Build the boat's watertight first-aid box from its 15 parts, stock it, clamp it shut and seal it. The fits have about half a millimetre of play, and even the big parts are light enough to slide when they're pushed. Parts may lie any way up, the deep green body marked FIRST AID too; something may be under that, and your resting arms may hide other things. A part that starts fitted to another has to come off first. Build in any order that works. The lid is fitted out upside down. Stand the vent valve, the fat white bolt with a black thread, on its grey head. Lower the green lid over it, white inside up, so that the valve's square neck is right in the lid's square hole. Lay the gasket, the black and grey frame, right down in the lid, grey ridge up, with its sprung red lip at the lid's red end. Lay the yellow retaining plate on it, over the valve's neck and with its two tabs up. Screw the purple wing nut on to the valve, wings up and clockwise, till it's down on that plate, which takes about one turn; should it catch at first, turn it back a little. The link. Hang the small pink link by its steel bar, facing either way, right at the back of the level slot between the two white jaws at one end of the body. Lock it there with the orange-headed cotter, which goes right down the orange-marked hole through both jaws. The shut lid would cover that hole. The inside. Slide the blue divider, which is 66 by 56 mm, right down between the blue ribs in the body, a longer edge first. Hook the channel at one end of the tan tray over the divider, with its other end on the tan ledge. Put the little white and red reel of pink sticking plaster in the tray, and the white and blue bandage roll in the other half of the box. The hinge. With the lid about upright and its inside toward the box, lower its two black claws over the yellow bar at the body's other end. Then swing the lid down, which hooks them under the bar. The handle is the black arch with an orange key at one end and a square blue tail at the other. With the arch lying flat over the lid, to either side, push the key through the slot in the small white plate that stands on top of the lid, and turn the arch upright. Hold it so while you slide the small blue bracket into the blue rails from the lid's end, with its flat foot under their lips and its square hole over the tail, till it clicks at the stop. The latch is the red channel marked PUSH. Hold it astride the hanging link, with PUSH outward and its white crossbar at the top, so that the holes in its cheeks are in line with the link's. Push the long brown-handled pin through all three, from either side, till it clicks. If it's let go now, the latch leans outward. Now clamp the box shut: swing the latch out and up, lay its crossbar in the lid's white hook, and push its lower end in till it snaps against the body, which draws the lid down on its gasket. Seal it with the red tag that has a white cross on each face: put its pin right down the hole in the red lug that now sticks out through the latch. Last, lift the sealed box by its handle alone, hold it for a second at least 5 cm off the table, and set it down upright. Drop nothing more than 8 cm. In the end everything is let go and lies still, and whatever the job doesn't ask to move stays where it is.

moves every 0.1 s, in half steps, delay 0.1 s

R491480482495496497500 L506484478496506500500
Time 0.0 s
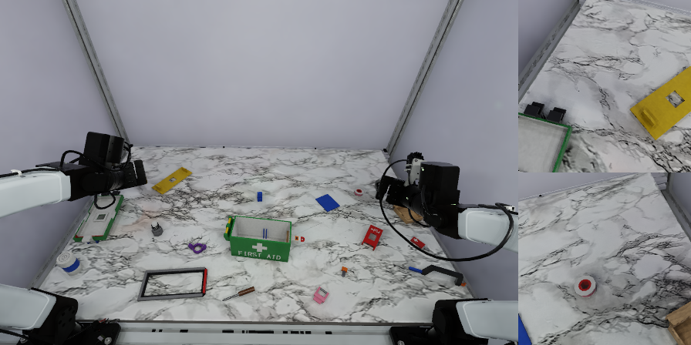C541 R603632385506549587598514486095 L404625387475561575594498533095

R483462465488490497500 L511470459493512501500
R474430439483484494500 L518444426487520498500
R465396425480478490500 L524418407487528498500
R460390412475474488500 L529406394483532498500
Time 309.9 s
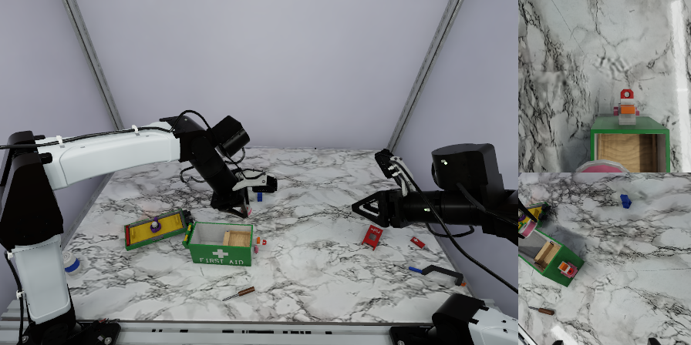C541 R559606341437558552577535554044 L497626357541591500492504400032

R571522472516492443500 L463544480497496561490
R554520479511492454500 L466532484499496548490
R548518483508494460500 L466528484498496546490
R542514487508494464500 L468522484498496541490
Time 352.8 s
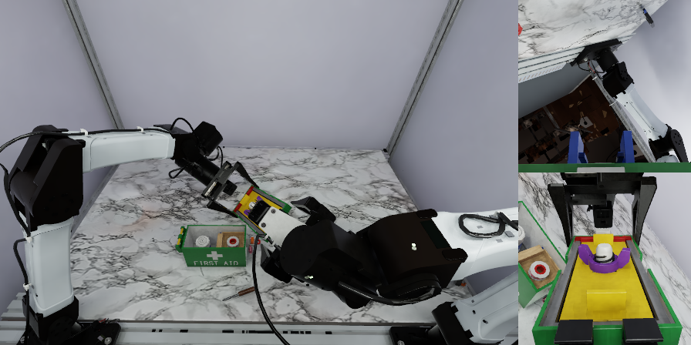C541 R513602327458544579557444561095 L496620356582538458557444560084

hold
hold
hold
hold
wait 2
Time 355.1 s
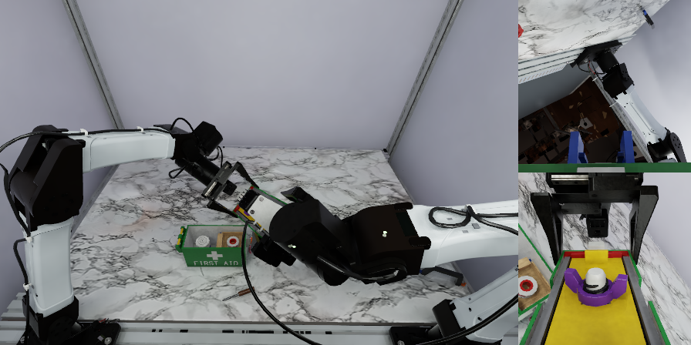C541 R509605336458543580557443560095 L496620356582539458557444560084

R495528511
R497524507
R498522504
R498522504
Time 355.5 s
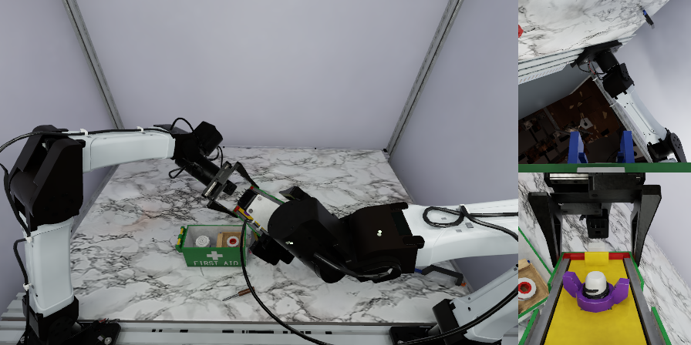C541 R509606337458543580557443560095 L496620356582539458557444560084

R499518502
R497510501
R496502498
hold
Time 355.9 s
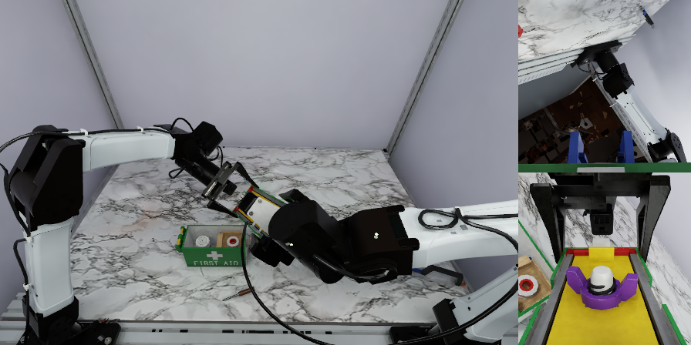C541 R509608337458544579556444561095 L496620356582539458557444560084

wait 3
R503500499
R503502499
hold
hold
R503502499501500498460
R503500499501500498460
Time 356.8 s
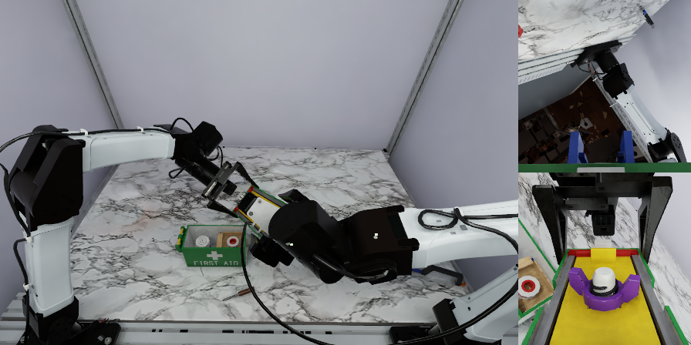C541 R508608337457544579556444561089 L496620356582539458557444560084

R503500499501500498460
R503500499501500498460
R503500499501500498460
hold
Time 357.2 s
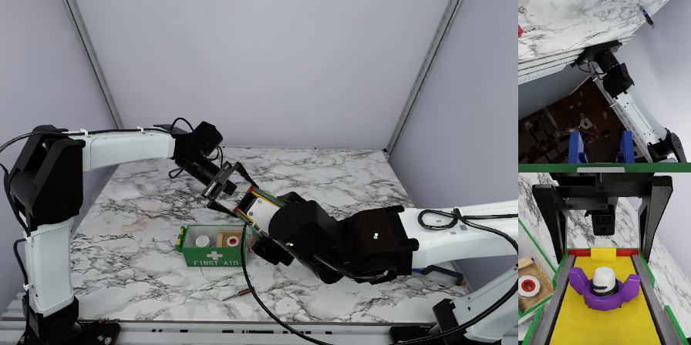C541 R508608337457544579556444561084 L496620356582539458557444560084

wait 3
L500500500500500500514
L500500500500500500512
L500500500500500500512
R499492502
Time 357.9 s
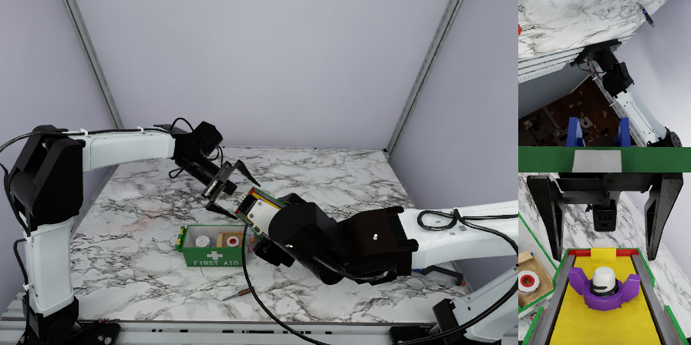C541 R510611337459546579554442561084 L496620356582538458557444560095

R492484503501500507490
R492482503501502507490
R493482501500500509490 L482496505
R491484500500500509490 L466490510499502502500
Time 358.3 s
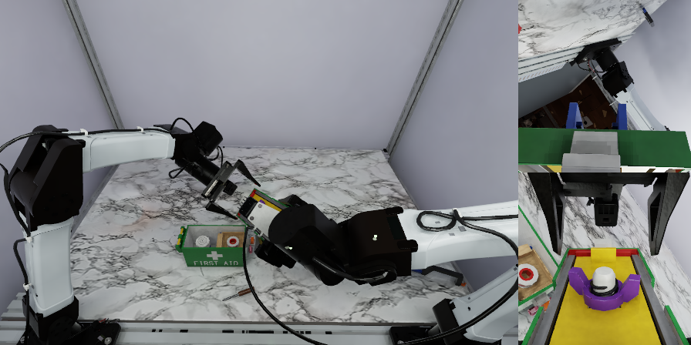C541 R510611337459546579553442561084 L496620355582538458557444560095

R493484501501500507490 L449480518
R493484501501500507490 L436470531499500502500
R493484501501500507490 L442478534
R493486501501500507490 L451492528496500503500
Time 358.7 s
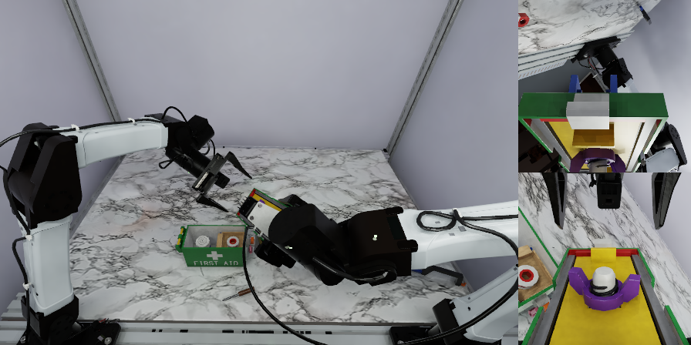C541 R510610337459545579554442561084 L490615359582539459557443559095

R490470506491502509490 L457506511503502508500
R486454511482504514490 L457510497513504511500
R482442514468506516490 L448508488527506517500
R484452515457508515490 L438506486540506524500
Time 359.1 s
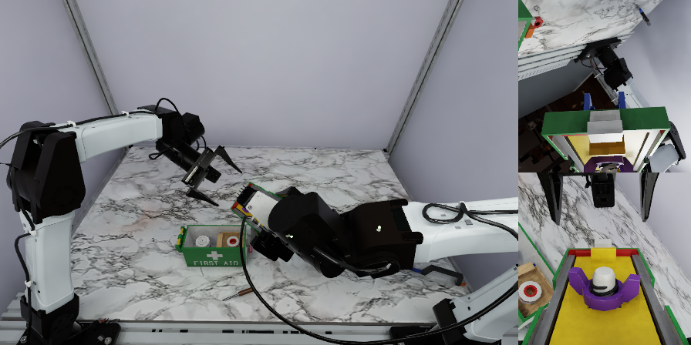C541 R507603338455544578559449563084 L484614361582541459558442558095

R489482508449508509490 L425502482550506526500
R493504501445506504490 L419502479554506530500
R497520496441508503490 L417510483556506531500
R503524499441510503490 L417518487552506534500
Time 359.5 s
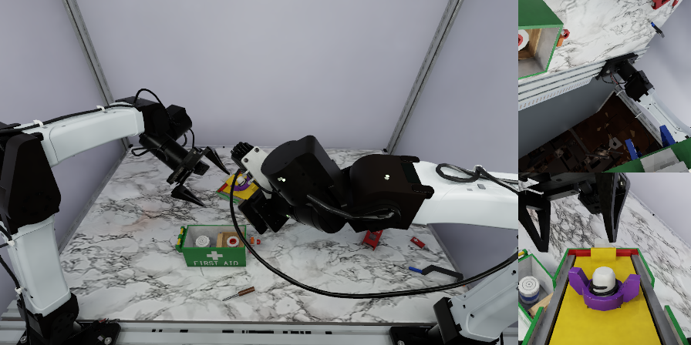C541 R502591340451552570566470569084 L476611358577555467564436543095

R505528498438512504490 L418524492552506534500
R503532493438512504490 L418524496552504534500
R503536488438514504490 L418522496554504535500
R504540487437514505490 L419518499556506536500
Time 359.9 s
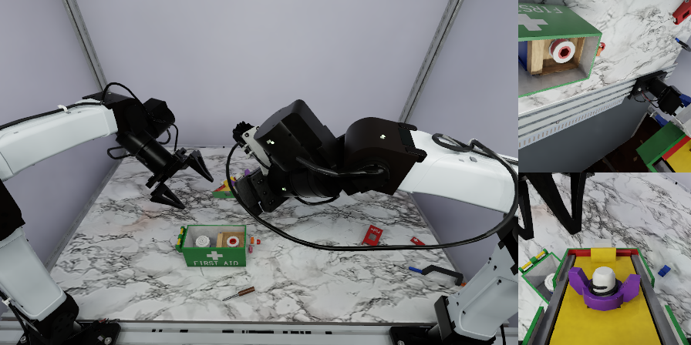C541 R501590342450564559572492569084 L466611353568570479573437526095

R505544485437516505490 L419516503559506535500
R505542485437516505490 L419516508557504534500
R505540485437518505490 L418518509557504534500
R503540484437518505490 L419514512557504534500
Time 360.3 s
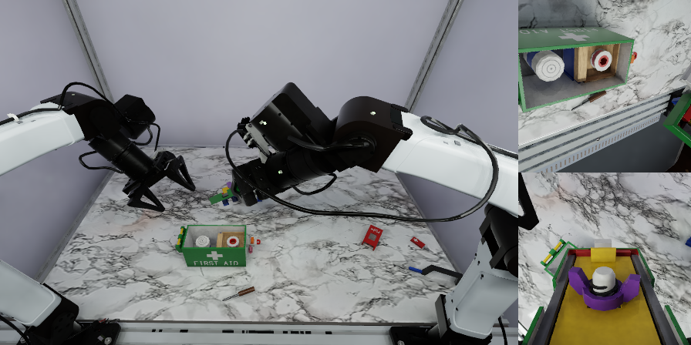C541 R500592343450573546577514562084 L455610349559581495581442508095

R507540481437520505490 L420512515559504535500
R507540481437520505490 L420512515559504535500
R508536479438520504490 L419510517559502535500
R506534478438522504490 L421508517559502535500
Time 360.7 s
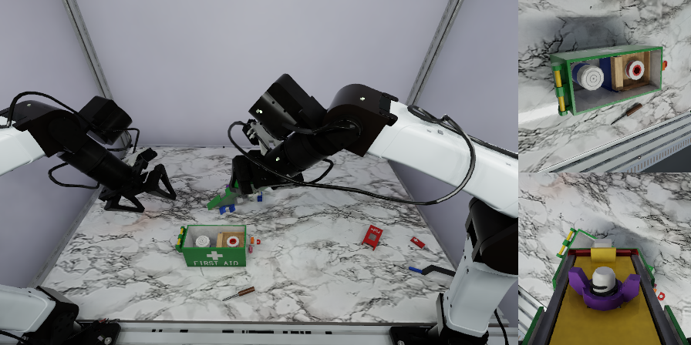C541 R499594343449580531582534546084 L444610345548586516588453489095

R506532478437522503490 L420506519559502535500
R509532477437522503490 L422504520559502535500
R509530476435522502490 L422502520559502535500
R509528476435522502490 L422498520559500535500
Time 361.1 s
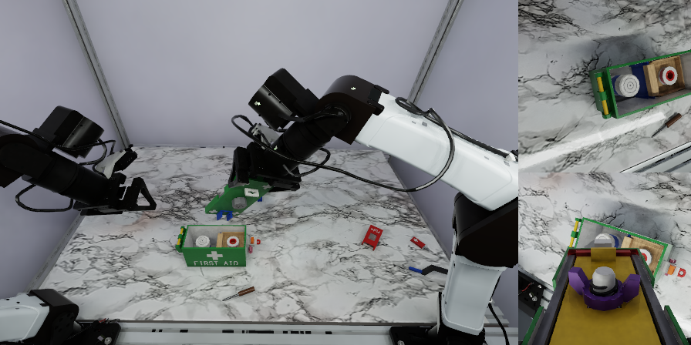C541 R499596344448583520584546529084 L435610343540585533591466477095

R510526474435522502490 L423498523557500534500
R509524471433522501490 L423496523557500534500
R511524472433522501490 L430496526549498532500
R509522471431522500490 L439494526545498531500
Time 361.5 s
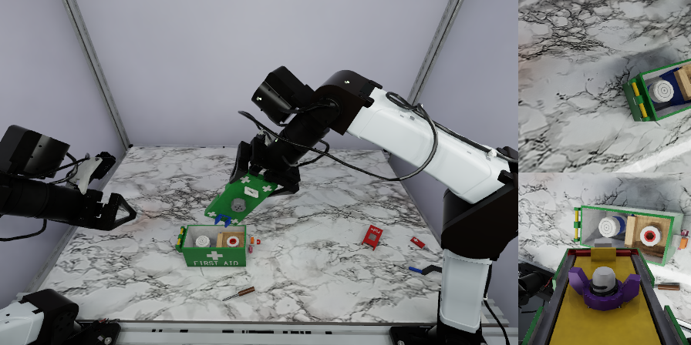C541 R499597344446584507584554507084 L425609340533578552593482468095

R509524471431522500490 L473490529536508526460
R510522469431522500490 L502492532528516525460
R510524469429522499490 L530490534525528523460
R510522469428522501490 L546490533525534523463
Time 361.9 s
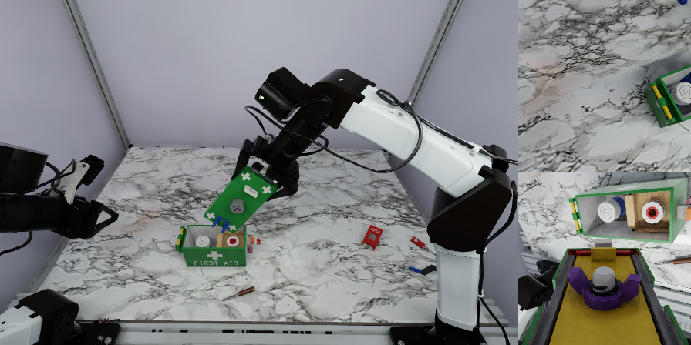C541 R499598345444582496582555484084 L422608339531573561591495459053

R509526471428522501490 L552490534524538525469
R508528470427522500490 L554490535525538526486
R508538470425520499490 L556488536526538524500
R505542471425520499490 L559484535529540523500
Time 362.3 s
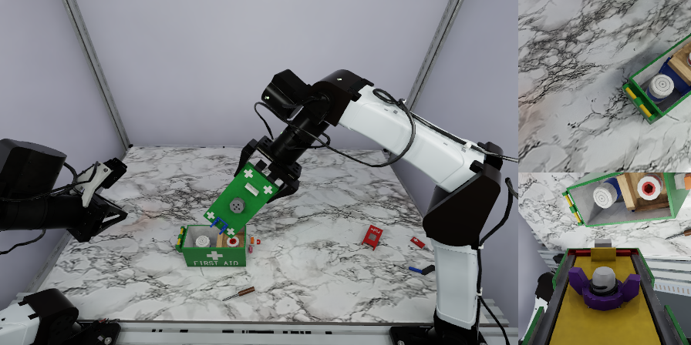C541 R500599346440579485577551462084 L431608339539572557578506438020

R505548476425520499490 L561478534531540519500
R503548479424520501490 L561474534533542518500
R502548481423520503490 L564470533532542517500
R501550480422520505490 L567466532532542516500
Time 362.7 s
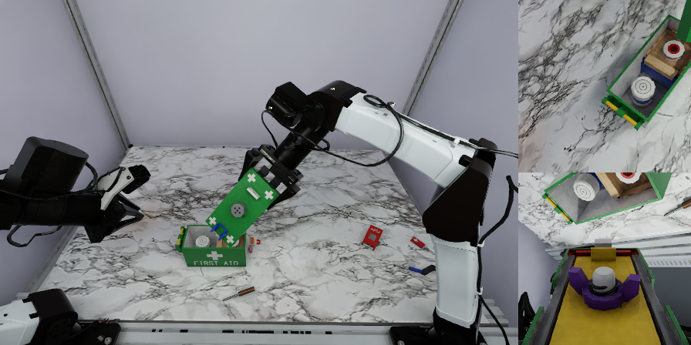C541 R501604346437574475571540441084 L440608340545572552560518422020

R501550480427518505490 L568464530532542513500
R501546480431514505490 L564464528531538510500
R500536478437512505490 L555464529528532507500
R500522476448506506490 L541464526523522502500
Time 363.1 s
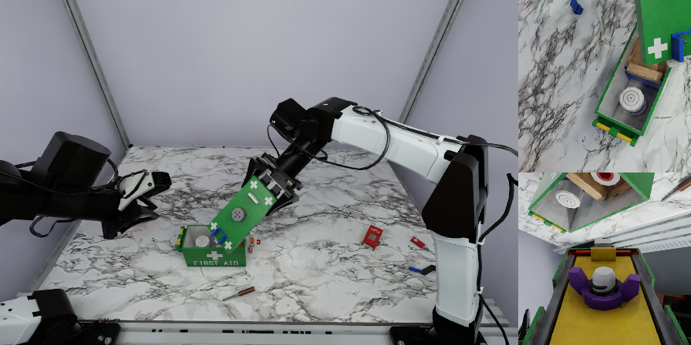C541 R501612348433567467563526427084 L449608341549574546540528413020

R502518472453504506490 L536464526522518500500
R503514470457502506490 L533468525520514501500
R506518469456500503490 L535470524520514501500
R508518470457500502490 L535472524518514500500
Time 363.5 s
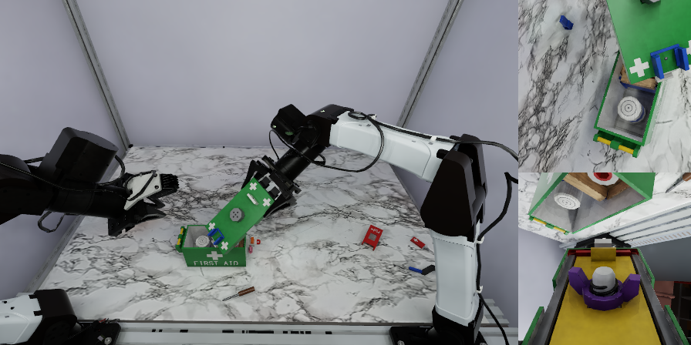C541 R501614349431563464559521422084 L453607342552573544529533410020

R508516470459500502490 L534472525518514500500
R508518470459500502490 L534470525518512500500
R508518469459500502490 L531470524516510499500
R509514467462498502490 L525472523515506496500
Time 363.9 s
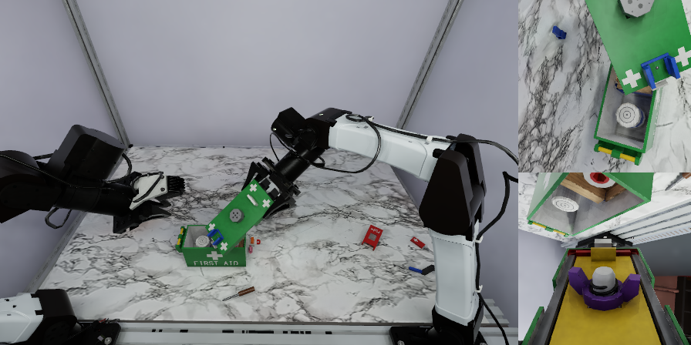C541 R500615350430561463558518420084 L456607342553574542521536409020

R509510467463498502490 L517474524513502495500
R509510467466498501490 L516476523513498495500
R509510467466496501490 L515476525513498495500
R511508468466496501490 L515476525512496494500
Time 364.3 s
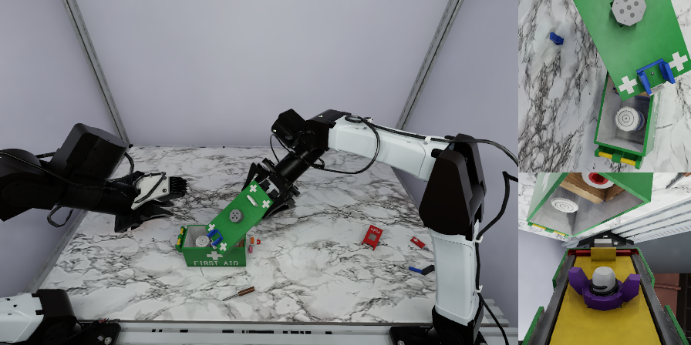C541 R500616350429560462557516419084 L457606341554573541518537409020

R510504469470496503490 L510478525511496496500
R508500470474496503490 L507484519508496497500
R503494475480496504490 L501492512507496499500
R500488482487498505490 L499498506
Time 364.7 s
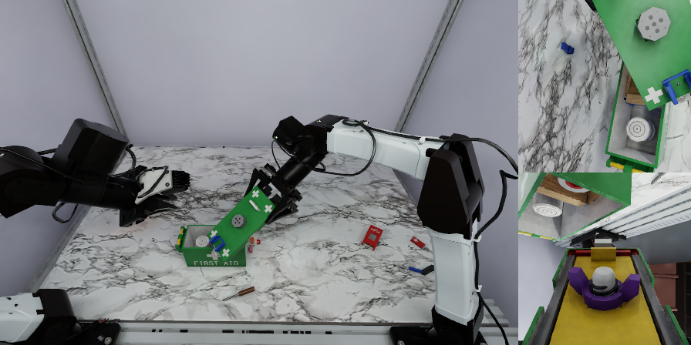C541 R502618348430557457557508418084 L459604344556570544519541411020

R498488490492498503490
R498492495 L498504499
R499496497 L497504496
R497496501 L498504495
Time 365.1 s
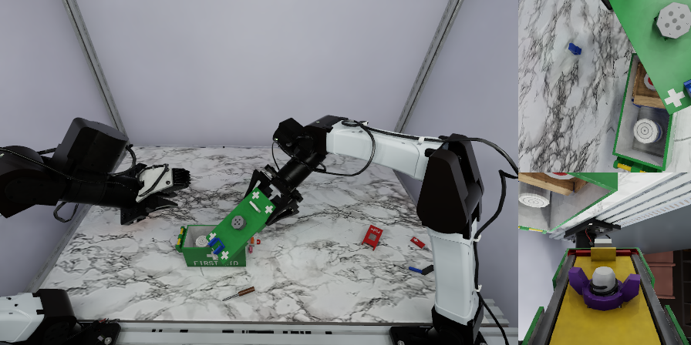C541 R502617346430553453558504419084 L459603345555569546521542412020

R496496503 L498504495
R496496503 L497504496
R496496503 L497504496
R496496503 L496504498
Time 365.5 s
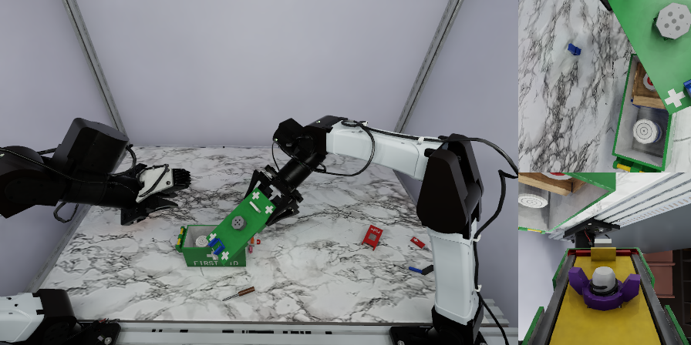C541 R502617346430553453558504419084 L459603345555569546520542412020

R496496503 L496504498
R498496504 L497504496
L497504496
L499506497
L498506499
